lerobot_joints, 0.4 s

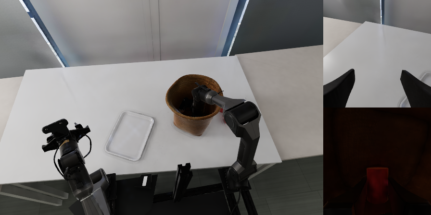R joints 26 109 -66 -3 56 -36, 308 -181 45, -4 -8 -100, 88 -48 1, 34. L joints 27 28 -34 2 43 -2, 172 393 280, 75 44 -50, 46 -88 -10, 79. Camera -182 21 972, 53 -1 -85, -6 -100 -2
{"right_j1.pos": 25.6, "right_j2.pos": 109.3, "right_j3.pos": -66.4, "right_j4.pos": -3.4, "right_j5.pos": 55.9, "right_j6.pos": -36.2, "right_grip.pos": 34, "left_j1.pos": 26.7, "left_j2.pos": 28.3, "left_j3.pos": -34.2, "left_j4.pos": 2.1, "left_j5.pos": 43.5, "left_j6.pos": -2.0, "left_grip.pos": 79}

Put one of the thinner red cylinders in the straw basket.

{"right_j1.pos": 25.6, "right_j2.pos": 109.3, "right_j3.pos": -66.4, "right_j4.pos": -3.4, "right_j5.pos": 55.8, "right_j6.pos": -36.2, "right_grip.pos": 73, "left_j1.pos": 26.7, "left_j2.pos": 28.3, "left_j3.pos": -34.2, "left_j4.pos": 2.1, "left_j5.pos": 43.5, "left_j6.pos": -2.0, "left_grip.pos": 80}
